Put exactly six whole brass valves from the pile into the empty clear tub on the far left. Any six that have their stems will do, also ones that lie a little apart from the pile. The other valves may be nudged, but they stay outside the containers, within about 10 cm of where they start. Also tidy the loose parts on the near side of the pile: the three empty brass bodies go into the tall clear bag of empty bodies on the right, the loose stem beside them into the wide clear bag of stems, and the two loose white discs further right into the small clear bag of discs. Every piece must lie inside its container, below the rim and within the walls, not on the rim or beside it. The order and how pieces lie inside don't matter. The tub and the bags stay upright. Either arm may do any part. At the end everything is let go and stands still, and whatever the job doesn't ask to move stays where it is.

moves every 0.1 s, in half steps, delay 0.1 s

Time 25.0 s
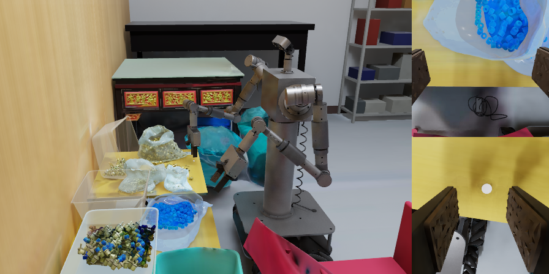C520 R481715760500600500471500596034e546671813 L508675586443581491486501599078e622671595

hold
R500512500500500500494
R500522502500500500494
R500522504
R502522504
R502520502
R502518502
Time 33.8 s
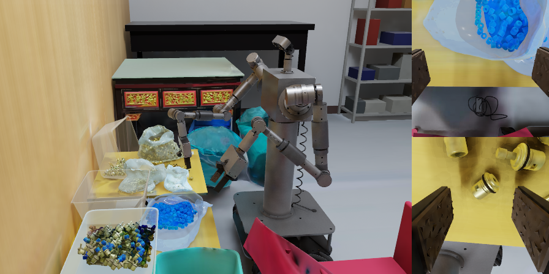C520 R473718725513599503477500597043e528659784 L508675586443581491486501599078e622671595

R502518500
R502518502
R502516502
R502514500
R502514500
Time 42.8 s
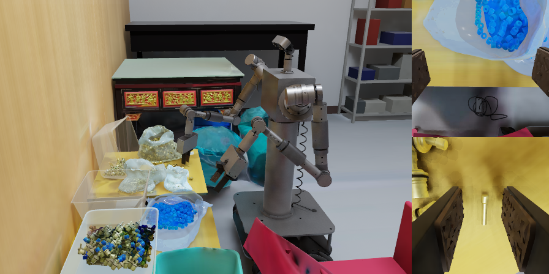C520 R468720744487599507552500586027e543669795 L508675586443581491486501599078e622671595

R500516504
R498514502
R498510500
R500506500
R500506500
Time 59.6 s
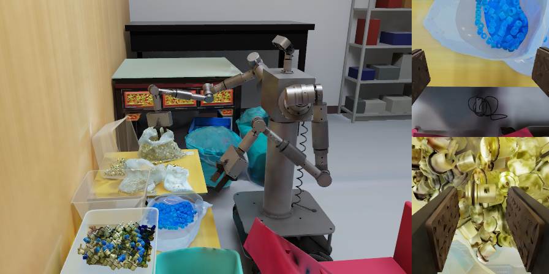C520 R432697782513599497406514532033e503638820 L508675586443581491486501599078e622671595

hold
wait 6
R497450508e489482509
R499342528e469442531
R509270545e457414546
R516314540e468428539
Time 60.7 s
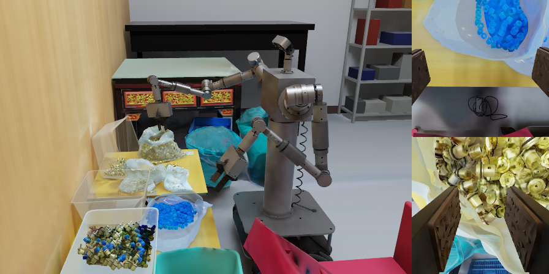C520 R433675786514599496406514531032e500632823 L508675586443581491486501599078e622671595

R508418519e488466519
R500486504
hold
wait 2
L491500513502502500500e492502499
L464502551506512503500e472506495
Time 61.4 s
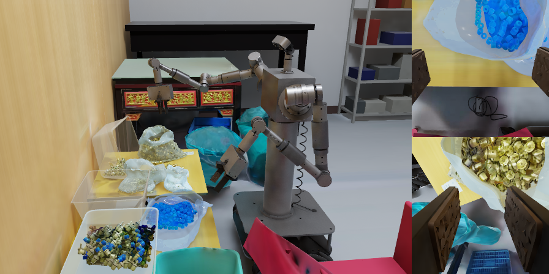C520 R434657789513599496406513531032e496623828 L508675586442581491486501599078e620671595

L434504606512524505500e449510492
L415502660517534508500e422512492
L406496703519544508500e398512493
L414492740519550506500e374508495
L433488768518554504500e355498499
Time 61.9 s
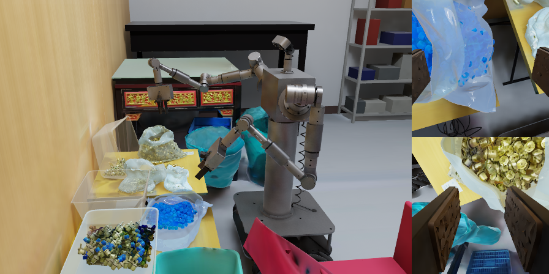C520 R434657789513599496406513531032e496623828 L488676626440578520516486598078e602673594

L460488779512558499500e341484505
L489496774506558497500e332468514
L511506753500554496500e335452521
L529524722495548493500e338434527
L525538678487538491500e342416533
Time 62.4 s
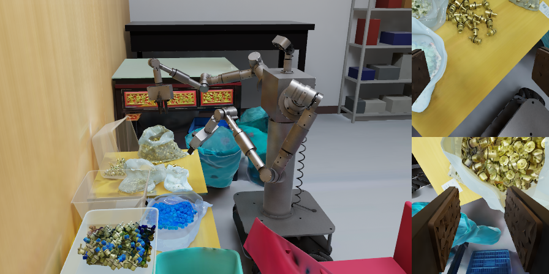C520 R434657789513599496406513531032e496623828 L484678697463577552560477576078e561665597

L512548634481530492500e353402543
L490550593476520495500e368390548
L466542559474508497500e384382550
L437530529476498501500e404380550
L417512509479492506500e425384546
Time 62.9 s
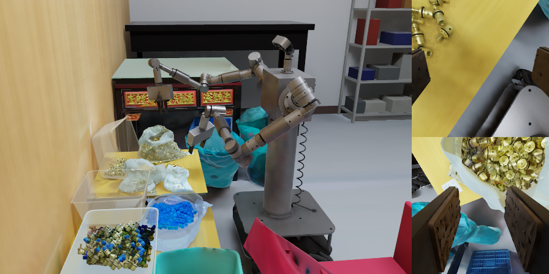C520 R434657789513599496406513531032e496623828 L482692725479588542572485568078e526639607

L406494496483488506500e441394542
L405480490487486509500e456404538
L415472489491486509500e471422529
L435472491495488508500e482444522
L460482496498492504500e491466511
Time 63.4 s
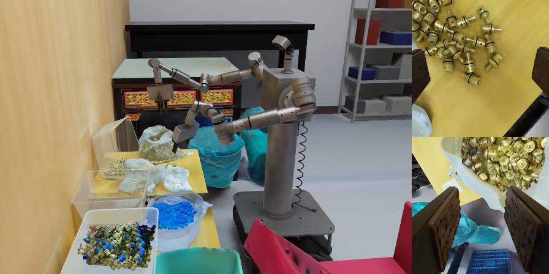C520 R434657789513599496406513531032e496623828 L459690723469591527563499577078e513615617

L486494499e496488504
hold
hold
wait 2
L511534493492496497500e508518517
L541610476475488487500e530558558
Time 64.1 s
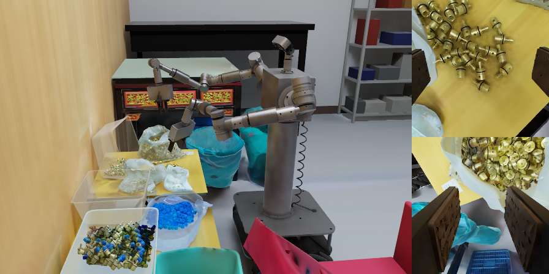C520 R434657789513599496406513531032e496623828 L455689722467591524561501580078e513613620

L574658466462482480500e549582588
L577626474468486482500e548566576
L541552492487496493500e523528533
L512508503
hold
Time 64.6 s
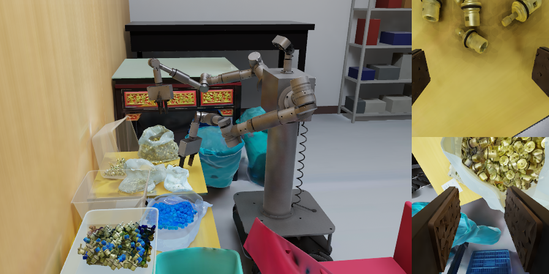C520 R434657789513599496406513531032e496623828 L469714717477597501554512583078e521625634

hold
hold
L496508500498496498500e504500515
L490524501495490493500e513498544
L487532505495488489500e521494563
L492524503497490492500e519494550
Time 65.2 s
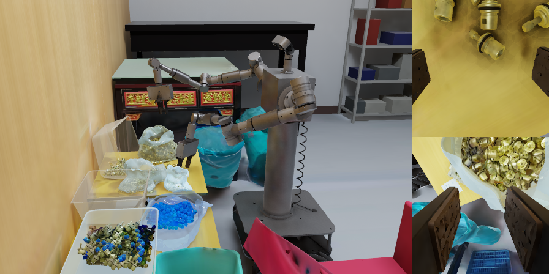C520 R434657789513599496406513531032e496623828 L466717715480598497549513586078e522625637

L498510502498494498500e510498523
L502500504
hold
hold
hold
L502500502500500500463
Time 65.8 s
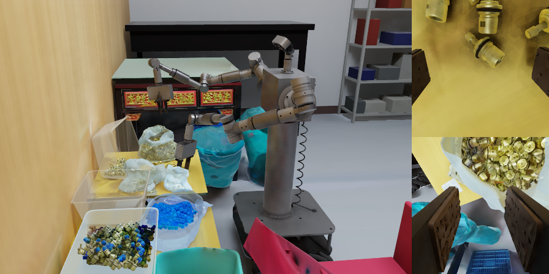C520 R434657789513599496406513531032e496623828 L465719715482598495547513588078e524624643

L502502502500500500463
L502504502500500500481
L502504502
L504502502
L502502502
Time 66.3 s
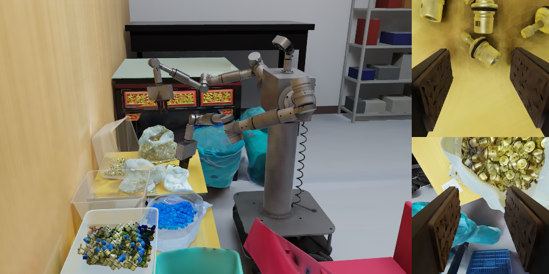C520 R434657789513599496406513531032e496623828 L466720716482598495547513587043e524624644

L500510502
L498516502
L498516500
L498514500
L498512500
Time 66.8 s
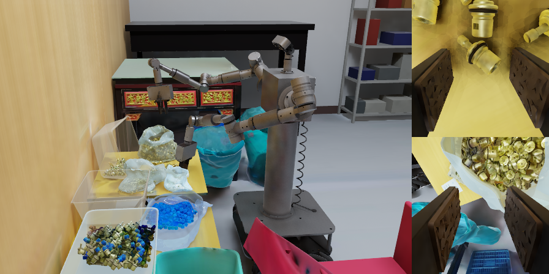C520 R434657789513599496406513531032e496623828 L465722717482598495547513588042e525625645

L500508500
L500506500
L498508500
L500506500e497490506
L500502500500500500460e496490502
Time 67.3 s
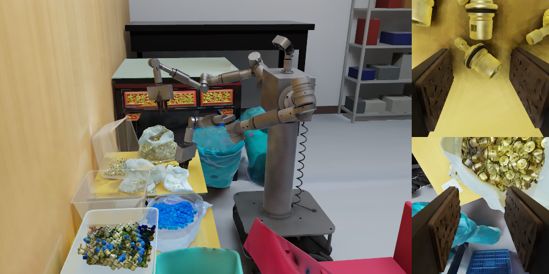C520 R434657789513599496406513531032e496623828 L465724717482598495548513587042e526625647

L496500500500500500460
L500504496498500500477
L502498500500500500477
L500500500500500500477
L502488500
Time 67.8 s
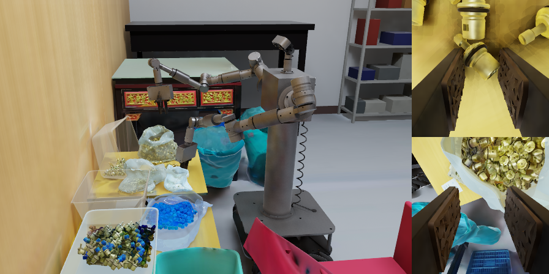C520 R434657789513599496406513531032e496623828 L465724718482598496547512587024e526624647

L504478500
L506474501
L502484498
L498496500
hold
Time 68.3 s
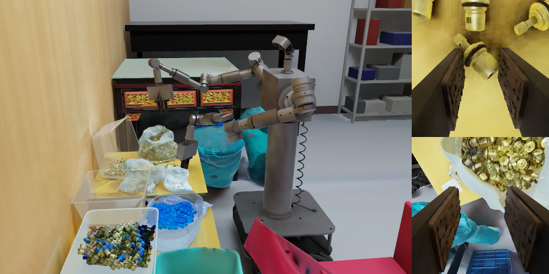C520 R434657789513599496406513531032e496623828 L467721717482598495548513587024e524622645

hold
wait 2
L472462495502498500490e486476497
L417376487504494502490e462418494
L383304487508490505490e452374495
L410326498510492505490e466392494
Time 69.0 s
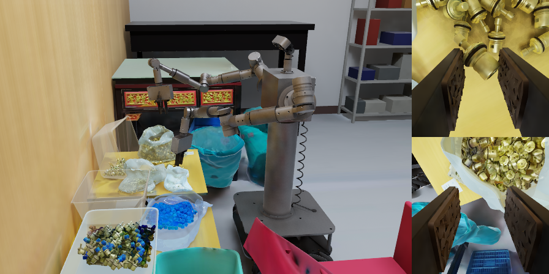C520 R434657789513599496406513531032e496623828 L456704716483598497545511589024e520614644

L459416504506498505490e486450497
L490482499
hold
hold
hold
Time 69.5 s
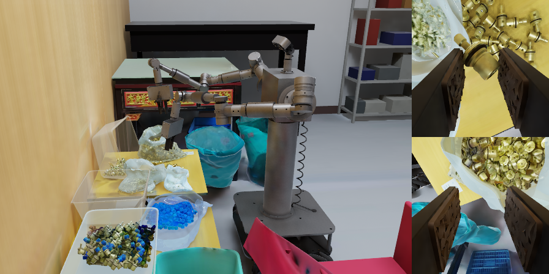C520 R434657789513599496406513531032e496623828 L447687715480598500542509590024e515602641

hold
L467500474504496502490e494500485
L384498403513486507490e479502437
L297494305522474518490e466504382
L257486211521464528490e467504340
L361492310510478517490e484502404
L385488297508478519490e494502403
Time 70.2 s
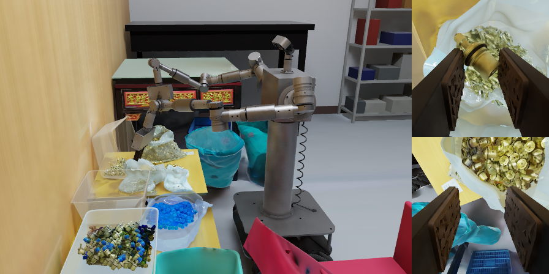C520 R434657789513599496406513531032e496623828 L407685673465593507524501597024e510602619

L365476236507476527490e499500377
L404478267500478520490e504500404
L466490400499490508490e505500456
L497502492
hold
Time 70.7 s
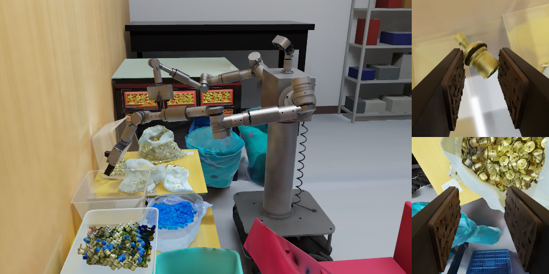C520 R434657789513599496406513531032e496623828 L387682629451587504510501599024e510603600

hold
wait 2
L508550499e506526501
L534662504e521584508
L569742511e539626514
L573702512e539604510
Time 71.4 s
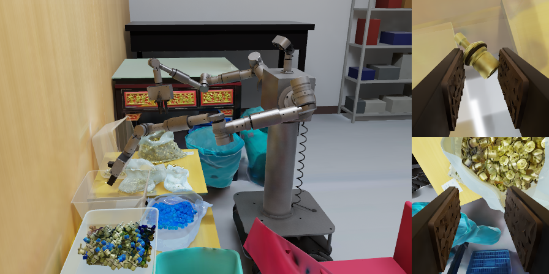C520 R434657789513599496406513531032e496623828 L390702631450586505511501599024e512611601

L541594508e520548502
L510516505
hold
hold
hold
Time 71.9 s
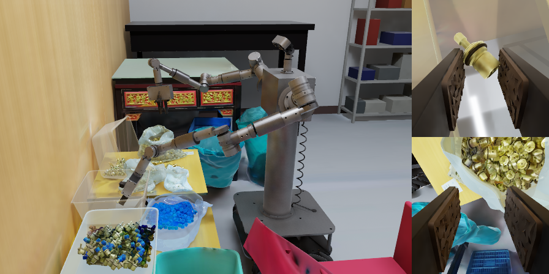C520 R434657789513599496406513531032e496623828 L399722633451587505512501599024e516624603

hold
L500502500500500500527
L500500500500500500527
L500500500500500500517
hold
hold
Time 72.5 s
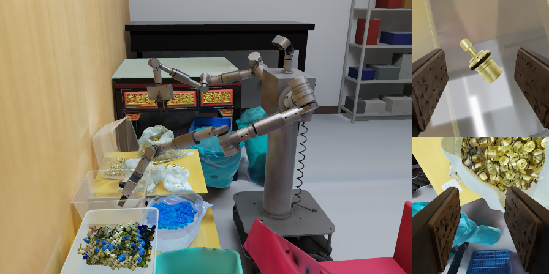C520 R434657789513599496406513531032e496623828 L399722633451587505511501599050e516623602

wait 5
L496478502e495488487
L485422506502500500500e486458464
L479356506e478422439
L486314499e480396423
L501306492e488390422
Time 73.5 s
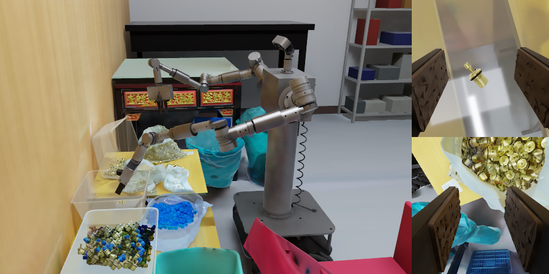C520 R434657789513599496406513531032e496623828 L396701634452587506511499599050e514613594

L513332487e499404432
L513390489e502438458
L505456492e502476484
L499492492
hold
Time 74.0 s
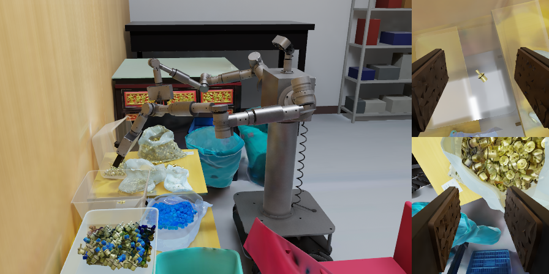C520 R434657789513599496406513531032e496623828 L398671632450587505511500599050e512595582

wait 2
L509510525498500498500e496504516
L533532586495502493500e489520549
L566556658493504491500e482536589
L598564714491506491500e485548617
L627564739491508493500e495554638
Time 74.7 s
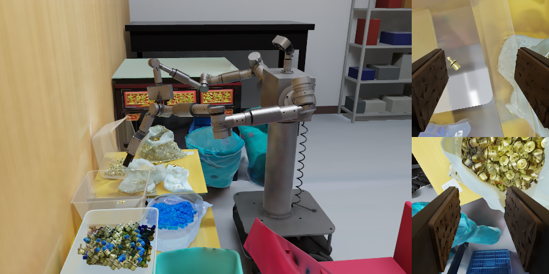C520 R434657789513599496406513531032e496623828 L408680655455589502511504599050e511600594

L640552732492506499500e509552638
L639536708494506501500e518546631
L618522659496506504500e523536603
L578512597e517522564
L528504537e507508525
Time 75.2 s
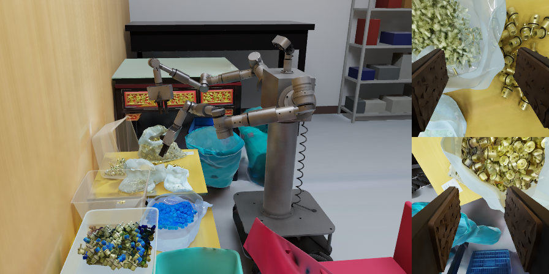C520 R434657789513599496406513531032e496623828 L441691708455589499516509598050e513612625

L503498506
hold
hold
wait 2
L506510503e504508500
L517532510500498504500e511530507
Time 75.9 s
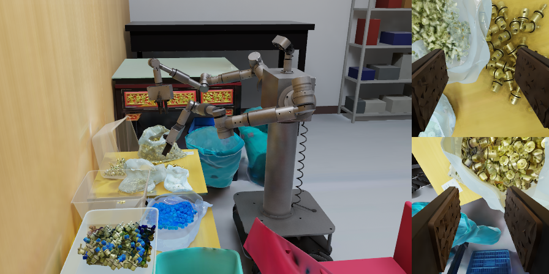C520 R434657789513599496406513531032e496623828 L443691710455589499516509598050e515614629

L536556524501496508500e525554515
L556576536503498508500e536572520
L571582548505498509500e548582525
L581576555507498511500e555584528
L584564559509498509500e560576526
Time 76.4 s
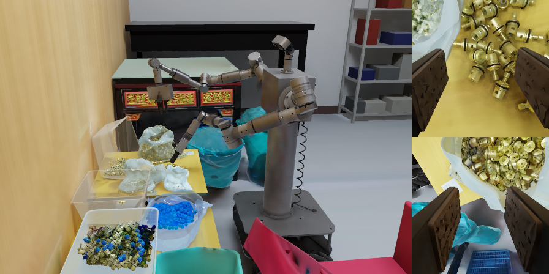C520 R434657789513599496406513531032e496623828 L454706718447585499512508599050e522629633

L578548557511498507500e558564524
L565532549511498507500e548550519
L541518529506498505500e531530511
L517508510e512510505
L504502502
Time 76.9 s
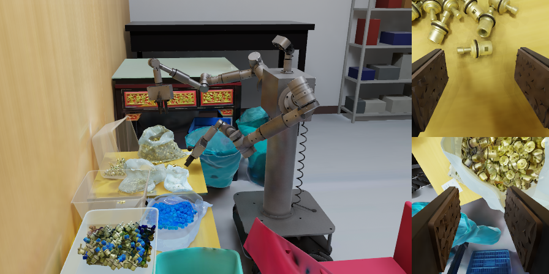C520 R434657789513599496406513531032e496623828 L471715731442581506511501599050e534642638

hold
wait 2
L494510497e502502498
L482524496e506504503
L482526498e506504505
L492512501e504502502
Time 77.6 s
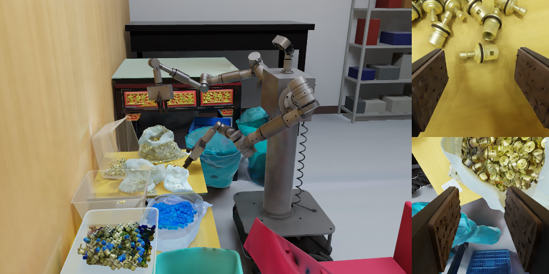C520 R434657789513599496406513531032e496623828 L468718729441581505509501600050e535642639

hold
hold
hold
hold
L501504506
L501508512
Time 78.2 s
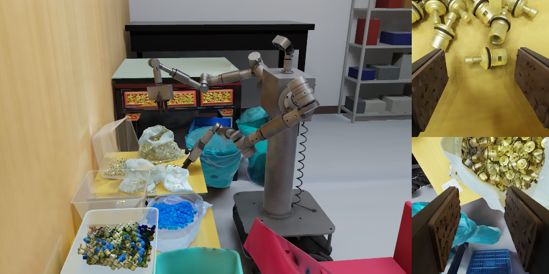C520 R434657789513599496406513531032e496623828 L467719729441581505509501600050e535642639

L497510512
L491512505
L492512501e492490503
L492510501e490488503
L490508501
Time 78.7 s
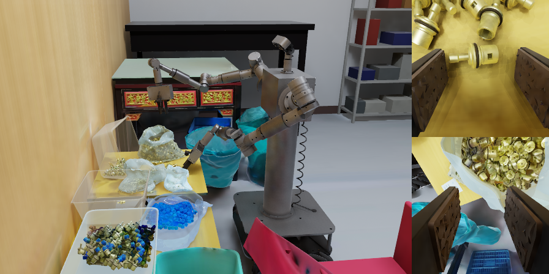C520 R434657789513599496406513531032e496623828 L467723732442581505510501600050e536642642

L496504500
L498504500
L496506500
L496504502
L498502502500500500460e490490499
